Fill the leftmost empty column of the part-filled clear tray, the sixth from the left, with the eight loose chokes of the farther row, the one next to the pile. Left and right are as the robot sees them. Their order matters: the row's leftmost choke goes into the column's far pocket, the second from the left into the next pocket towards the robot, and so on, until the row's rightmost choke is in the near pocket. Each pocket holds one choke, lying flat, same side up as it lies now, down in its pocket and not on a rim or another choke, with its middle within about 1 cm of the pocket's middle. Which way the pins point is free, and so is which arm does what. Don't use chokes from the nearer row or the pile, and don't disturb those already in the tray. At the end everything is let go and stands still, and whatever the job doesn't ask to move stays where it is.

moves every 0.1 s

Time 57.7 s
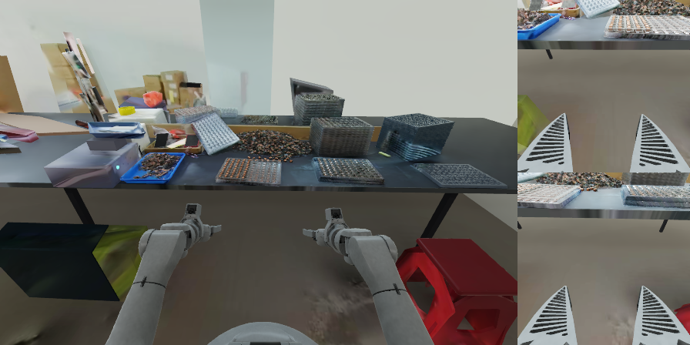C531 R569667407499564577600501500119e559608261 L451665410498564577600502501119e442607262 E500530

R497498497497498500460 L500496499 B500500501 E499502
R493495493494497500460 L499492498501500500500
R488489491491493499460 L498486495503500500500
R484486488489490499460 L498482493503500500500
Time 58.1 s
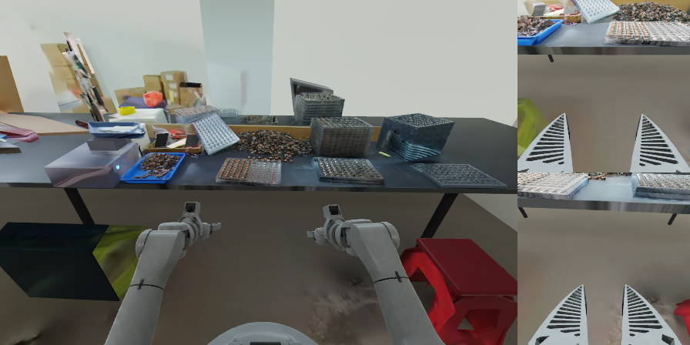C531 R565666403494572569600501507054e562607265 L450660409498562579600502501119e442608260 E500530

R486483488488489498464 L498481492503500500500
R486484488491487499488 L498481492503500499500
R495488495494493499500 L499490494
R498490492492493497500e572478531 L499490495502501500500
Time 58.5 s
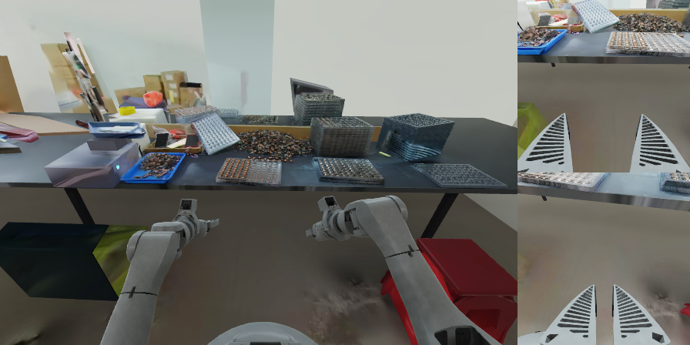C531 R558661399484579559598503521029e574604274 L449654407498558581600501501119e442609256 E500530

R495488487488489494500e581463543 L499484494502501500500
R496483483486485493500e582449552 L498481493503500500500
R500480479484483491500e576439556 L498481492503500499500
R506477478484483490500e566431557 L498481492503500499500
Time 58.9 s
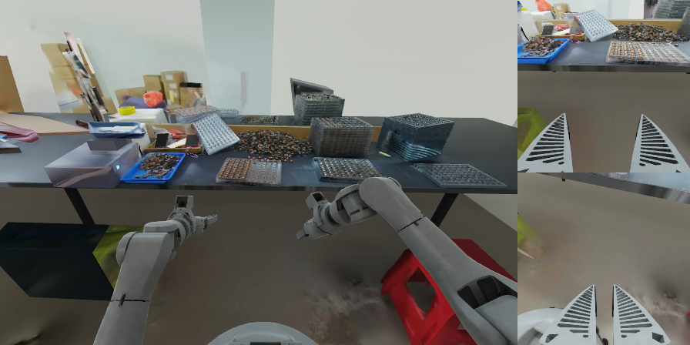C531 R547660392477587545592504539029e591594286 L449645405498555584600501501119e441609253 E500530

R511474481485483490500e553427555 L499481493503500500500
R514471490489485490500e537429549 L499481493503501500500
R510465504495487492500e519439540 L498481492503501500500
R496468504496486494500 L498481492503500500500
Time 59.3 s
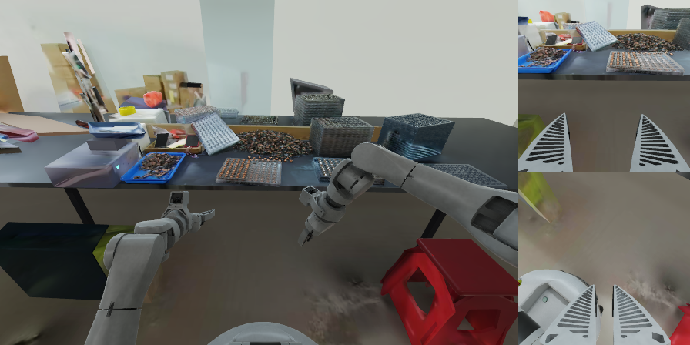C531 R547654382480595523580502560029e604571303 L448637402499550586600501501119e440609249 E500530

R489473499496485495500 L499481492503500499500
R486475497496485494500 L498481493503500499500
R485477495496485494500 L499481493503500500500
R484475496498484495500 L499481493503500500500
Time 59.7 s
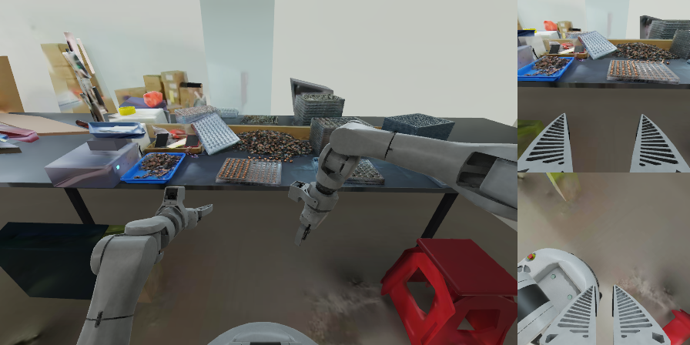C531 R542648377484598510565502576029e600555313 L447628400499546589600501501119e440609246 E500530

R483478493498483495500 L499481492503500499500
R483481490497483494500e486461517 L499481492503501499500
R481480491498483495500e485458516 L499481493503501500500
R480476496500482496500 L498481493503500500500
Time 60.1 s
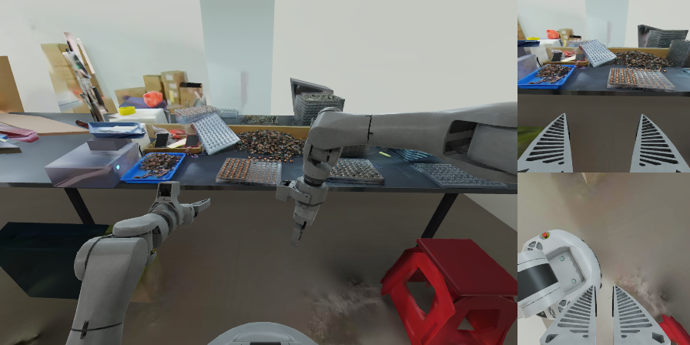C531 R536642371491600502545503589029e595542318 L446620397499542591600501501119e440609243 E500530

R480479493500482496500 L499480493503500500500
R480482489500482496500 L499480493503501499500
R483484489500483496500e486467506 L499482493503501499500
R489489494500489498500e489472504 L500490495
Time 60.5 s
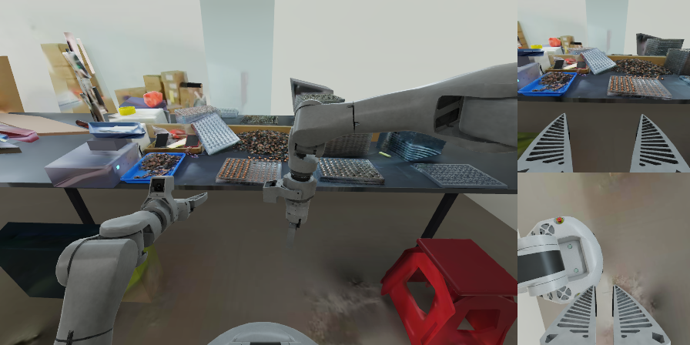C531 R530637366496600499524502597029e590531321 L445612395500538593600500500119e439609241 E500530

R488488498501491499500 L501492496501500500500
R490491494501490499500 L500491496
R491493494501491499500 L499491496501500500500
R494494495500493499500e493484501 L499493497
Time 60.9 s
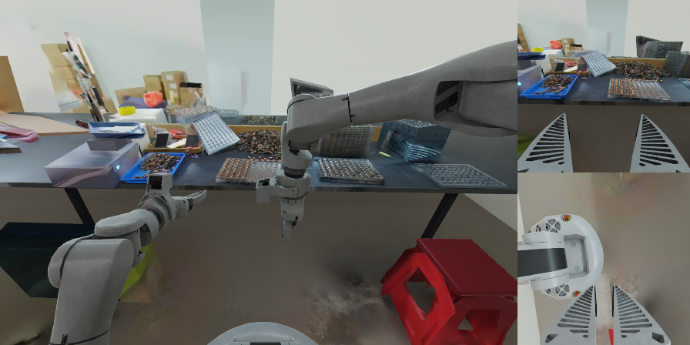C531 R527634364498600499512501599029e588525322 L445609394499536593600501500119e439609240 E500530

R496496496500494499500e493484501 L500494498502500500500
R494494499501495499500 L500496498
R496496497500496499500 L500495498
R497497496500496500500 L500495499
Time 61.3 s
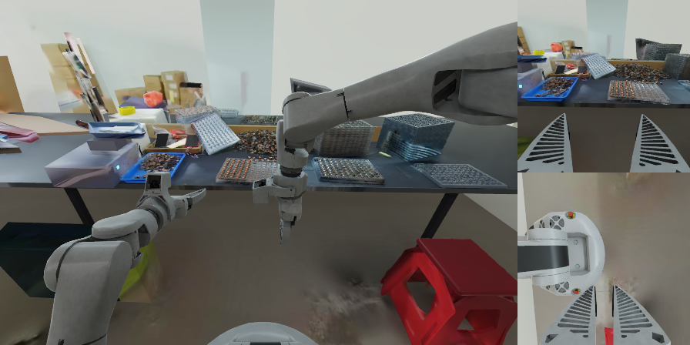C531 R525633362499600499506501600029e586521322 L445607393499535594600501500119e439609239 E500530

R497497497500496500500 L500496498
R498497497500496500500 L500495498501500499500
R499499499 L500497499
Re497495500
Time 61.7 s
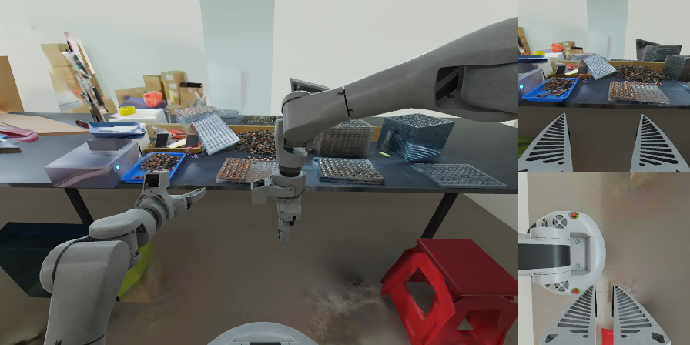C531 R524632361499600499502501600029e586519322 L445606393499534594600500501119e439609239 E500530

Re497495500
R499498502
hold
B505501500
B510502500
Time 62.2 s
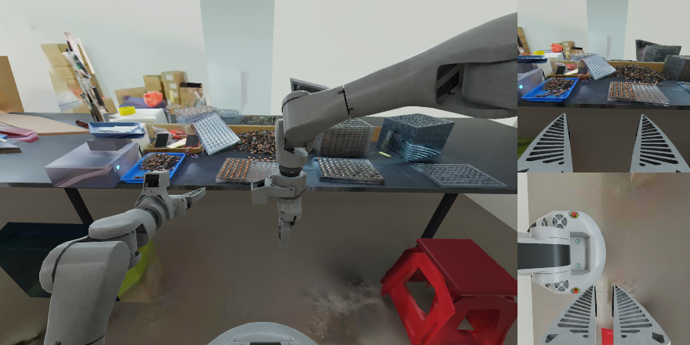C531 R524632362499600499502501600029e586518322 L445606393500534594600500500119e439609239 E500530

B515503500
B519503500
B521504500
B522505500
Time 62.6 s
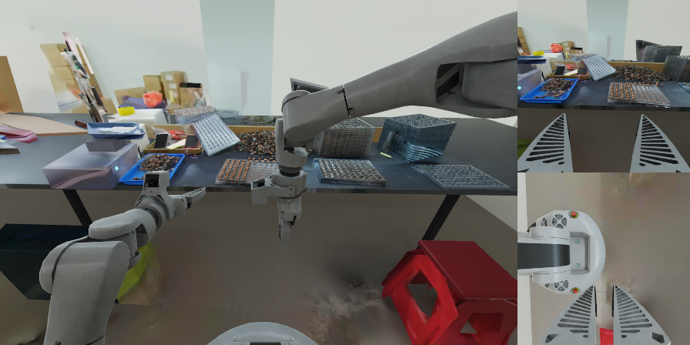C530 R519626364499600499502501600029e581513324 L441600396500534594600500500119e434604242 E500530

B522505500
B522506500
B522506500
B522506500
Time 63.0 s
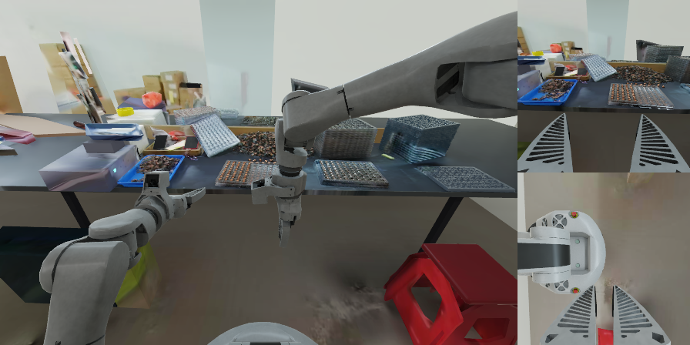C530 R518627363499600499502501600029e580513323 L439601394500534594600500500119e433604241 E500530

B522506501
B522506500
B522506500
B522506500
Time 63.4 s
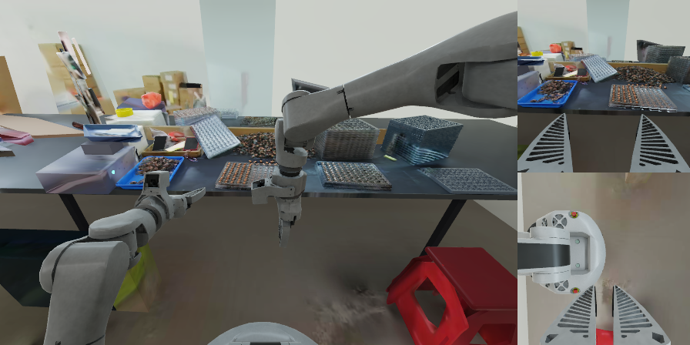C530 R519626362499600499503501600029e580512321 L440600394501534594600500499119e433603240 E500530

B522506500
B522506500
B522505500
B522505500
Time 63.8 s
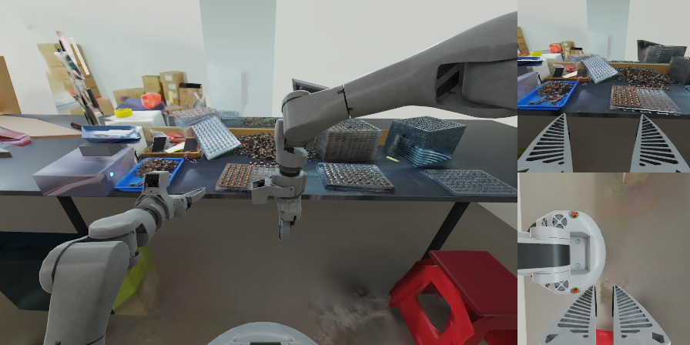C530 R517625364499600499501501600029e579511325 L438599395499534594600500501119e433603241 E500530

B522505500
B522506500
B522506500
B522506500
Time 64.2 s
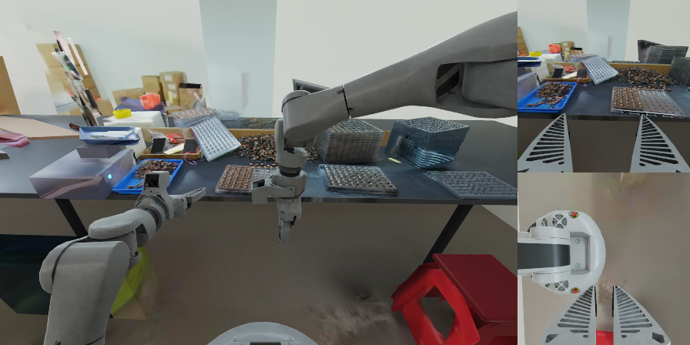C530 R519627363499600499501501600029e581513324 L440601394499534594600500501119e435604240 E500530

B522506500
B522506500
B522506500
B522506500
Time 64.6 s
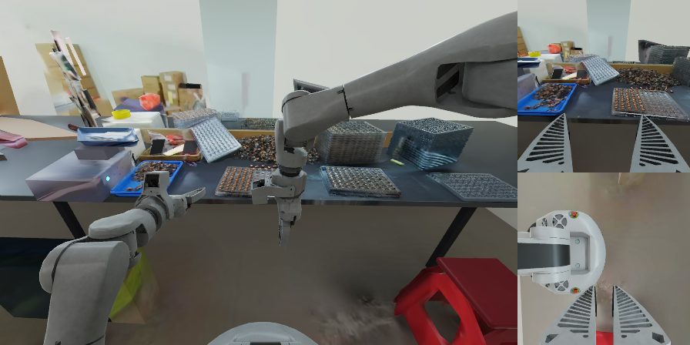C530 R519630361499600499502501600029e581516321 L440603392500534594600500500119e435607239 E500530

B522506500
B522506500
B522506500
B522506501
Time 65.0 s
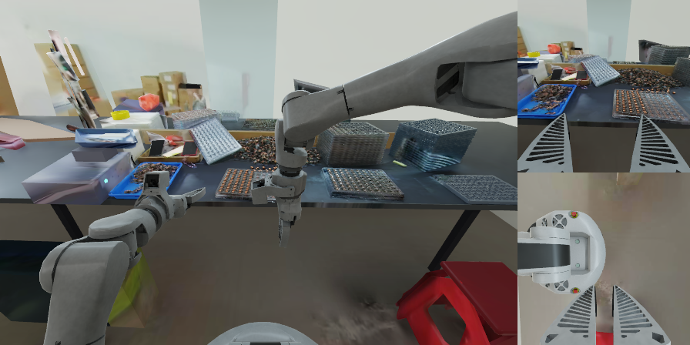C530 R519626363499600499502501600029e580512323 L440600395500534594600500500119e434604241 E500530

B522505500
B522505500
B522505500
B522506500
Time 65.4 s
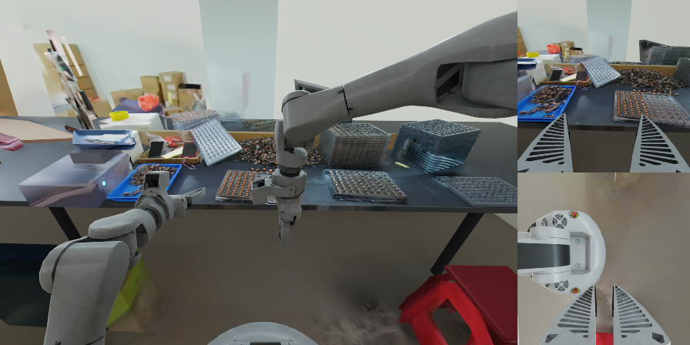C530 R518626359499600499501501600029e580512320 L439600390499534594600500501119e434604236 E500530

B522506500
B522506500
B522506500
B522506500
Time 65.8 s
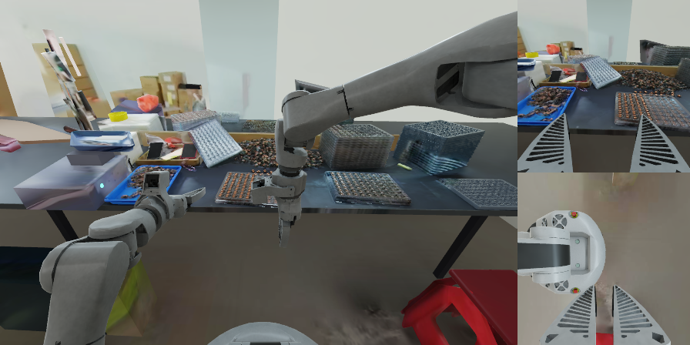C530 R519627364499600499501501600029e581513325 L440600395499534594600500501119e435604241 E500530

B522506500
B522506500
B522506500
B522506500
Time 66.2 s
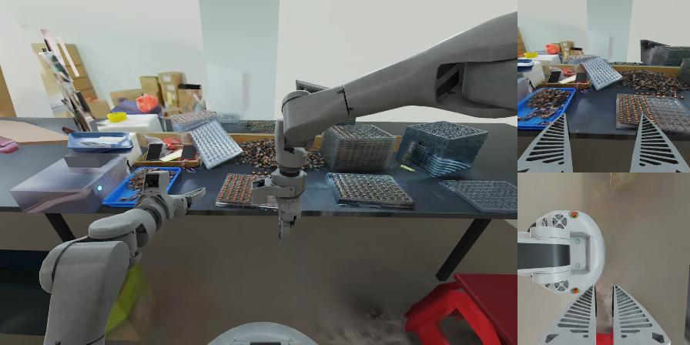C530 R516628366499600499502501600029e578514326 L437601397500534594600500500119e431605244 E500530

B522506500
B522505500
B523505500
B523505500
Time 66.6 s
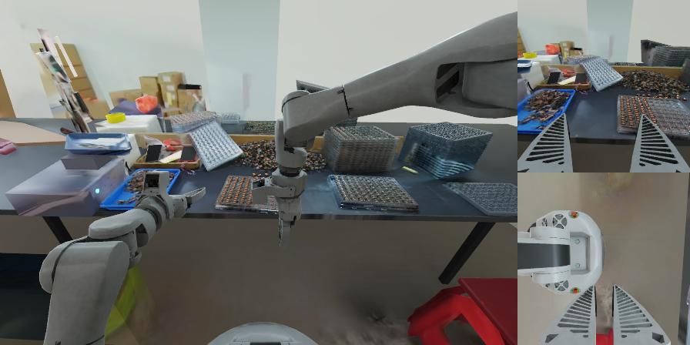C531 R520628363499600499500501600029e582515324 L440602393498534594600500502119e437606239 E500530

B523506500
B522506500
B522506500
B522506500
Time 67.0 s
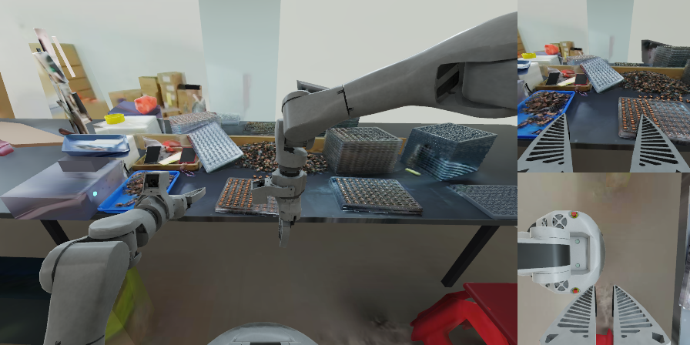C530 R520624364499600499502501600029e582511325 L441598396500534594600500500119e435602242 E500530

B522506500
B522506500
B522506500
B522506500
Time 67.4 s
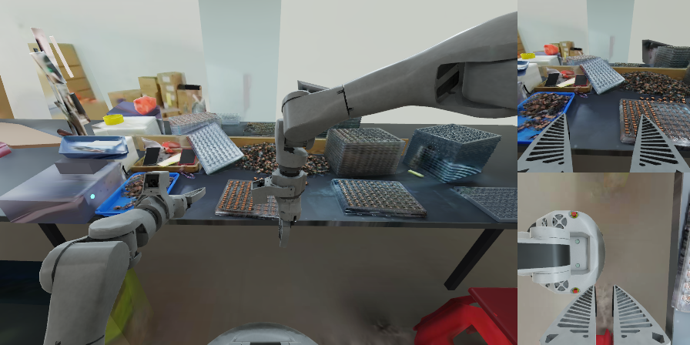C530 R519629363499600499502501600029e581515323 L440603395500534594600500500119e434606241 E500530

B522506500
B522506500
B522506500
B522505500
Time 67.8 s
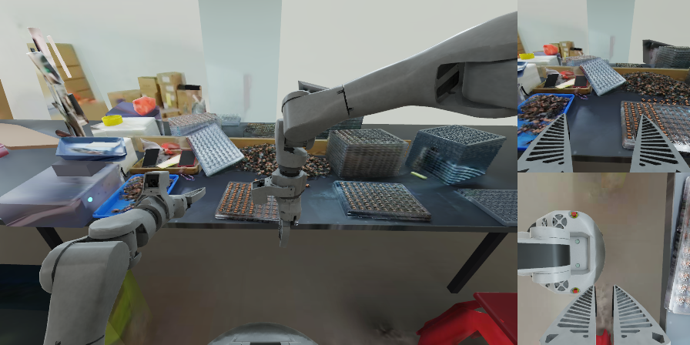C530 R519630360499600499502501600029e580516320 L440604391500534594600500500119e434607237 E500530

B522505501
B522505500
B522506500
B522506500
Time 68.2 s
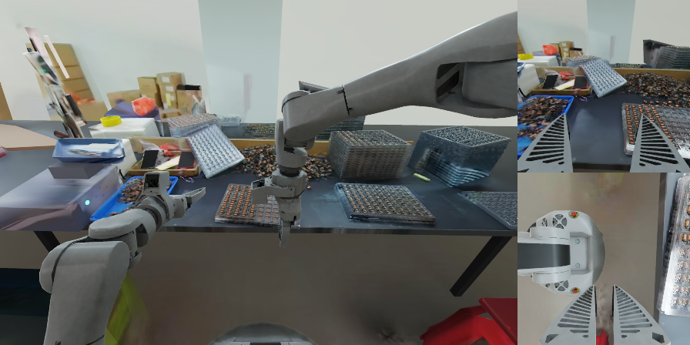C531 R519629363499600499502501600029e580516323 L440603395500534594600500500119e434607241 E500530

B522506500
B522506500
B522506500
B522506500
